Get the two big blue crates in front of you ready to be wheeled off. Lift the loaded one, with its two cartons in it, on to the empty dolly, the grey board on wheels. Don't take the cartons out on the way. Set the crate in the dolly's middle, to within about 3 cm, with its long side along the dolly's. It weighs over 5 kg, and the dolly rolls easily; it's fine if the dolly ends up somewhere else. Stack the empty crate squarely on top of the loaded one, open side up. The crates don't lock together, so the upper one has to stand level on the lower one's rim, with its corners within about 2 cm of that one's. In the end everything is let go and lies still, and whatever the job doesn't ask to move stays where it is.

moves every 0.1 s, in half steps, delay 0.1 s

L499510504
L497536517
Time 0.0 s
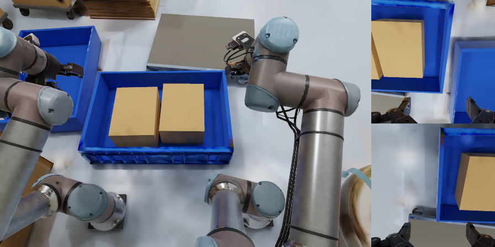C560 R547651386501589545400501500087 L396648385499588548400501497087

L493578533499502501500
L487628545
L478674551496502501500
L465714547494502500500
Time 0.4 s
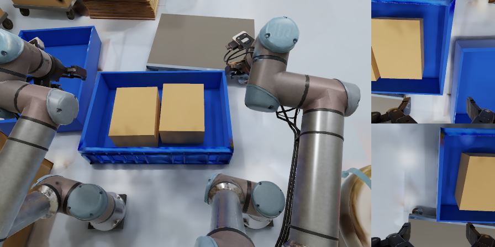C560 R547651386501589545400501500087 L395658389499588548400500498087

L457740533494504500500
L448750511494504500500
L443744490494504500500
L446722470
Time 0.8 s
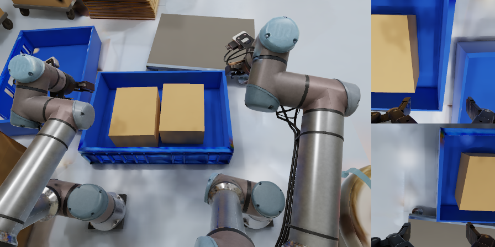C560 R547651386501589545400501500087 L390687393500589546400500499087

L451688461
L464640462
L477592472
L487554482
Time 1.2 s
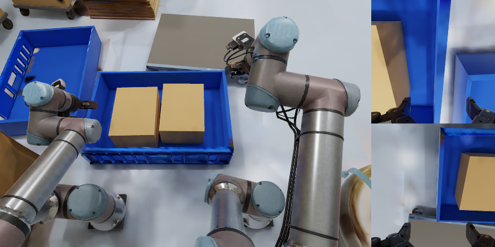C560 R547651386501589545400501500087 L384708389500590544400500500087

L493528490
L497514494
L497506497
hold
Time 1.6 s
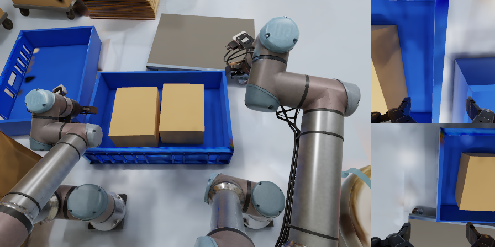C560 R547651386501589545400501500087 L383711388500590544400500500087

hold
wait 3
R502508507
R503528525
R505560552
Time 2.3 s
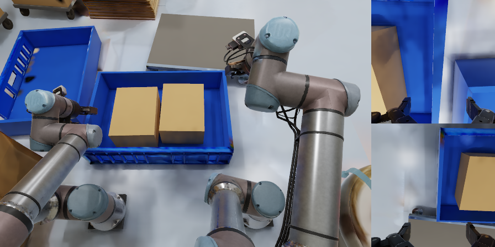C560 R547652386501589545400501500087 L383712388500590544400500500087

R507598579
R504638599
R500674609
R496702608499502501500
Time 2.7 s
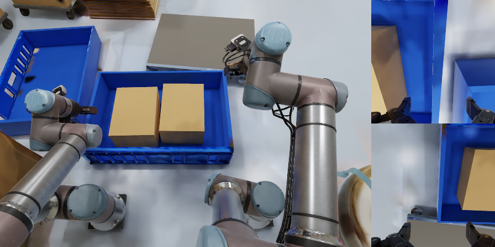C560 R548664396501589545400501499087 L383711388500590544400500500087

R489718595
R483724575
R478716554
R476696533
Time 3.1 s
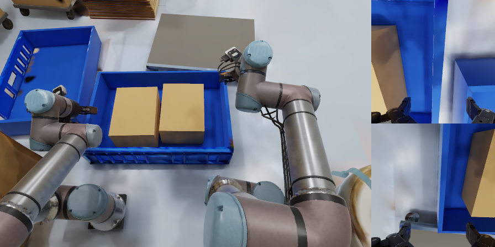C560 R547690407500590544400500500087 L383711388500590544400500500087

R478664517
R482624507
R487580502
R493546499
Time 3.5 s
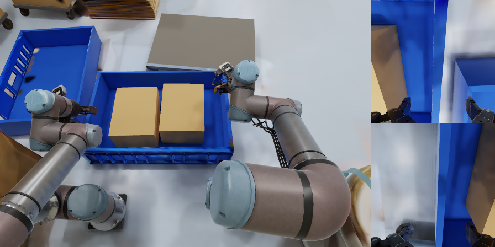C560 R545708410500590544400500500087 L383711388500590544400500500087

R496524499
R499512499
R499506499
hold
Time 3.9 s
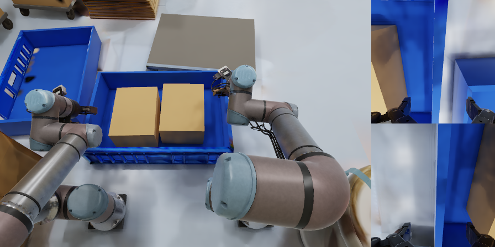C560 R544711409500590544400500500087 L383711388500590544400500500087

hold
hold
hold
hold
R500512500499500501461 L500512500500500500461
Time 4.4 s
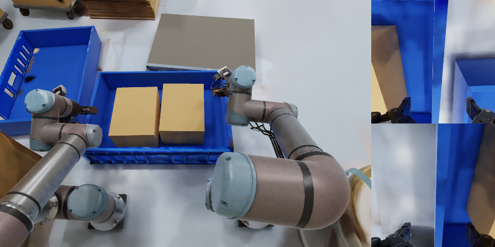C560 R544712409500590544400500500087 L383711388500590544400500500087

R500524500499500501461 L500524500500500500461
R500534500500500500461 L500536500500500500461
R501542501 L500544500
R501542501500500500476 L500542500500502500478
